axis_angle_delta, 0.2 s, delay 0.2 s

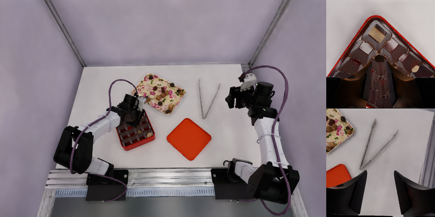R 330 -314 219, 83 23 -51, 26 -97 0, 61. L 283 178 59, 42 -23 -88, -46 -89 1, 33. Camera -158 17 966, 50 1 -87, -1 -100 -2

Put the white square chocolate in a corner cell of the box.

right position: 0.0 0.0 0.0; rotation: -0.47 -0.85 0.23 0.1; gripper: 6.0
left position: 0.0 0.0 1.7; rotation: -0.39 -0.92 0.00 2.7; gripper: 3.0
